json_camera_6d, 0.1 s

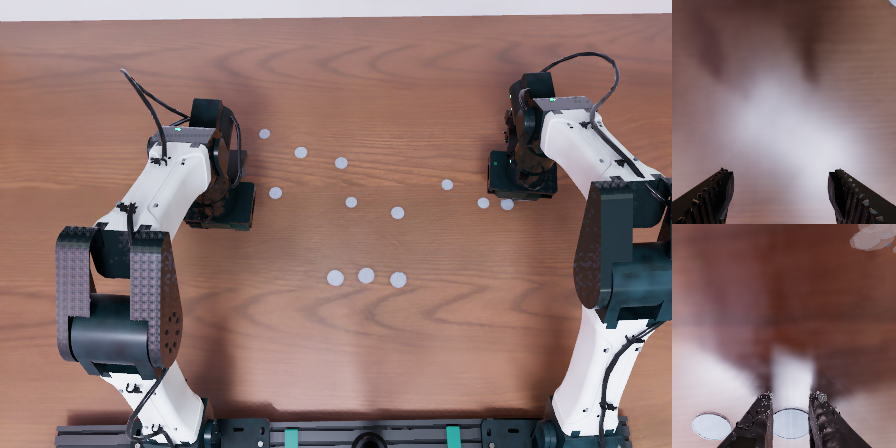R 292 -51 954, 3 34 94, 99 9 -6, 19. L -171 -3 912, 4 35 93, 100 6 -6, 38. Camera 906, -4 -33 -94
{"right": {"position": [0.292, -0.051, 0.954], "rotation": [0.105, -0.936, 0.337, 0.994, 0.089, -0.064], "gripper": 0.019}, "left": {"position": [-0.171, -0.003, 0.912], "rotation": [0.073, -0.933, 0.352, 0.997, 0.056, -0.059], "gripper": 0.038}}

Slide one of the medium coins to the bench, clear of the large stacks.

{"right": {"position": [0.288, -0.023, 0.944], "rotation": [0.313, -0.894, 0.321, 0.949, 0.282, -0.139], "gripper": 0.018}, "left": {"position": [-0.171, -0.003, 0.912], "rotation": [0.073, -0.933, 0.353, 0.997, 0.056, -0.059], "gripper": 0.039}}
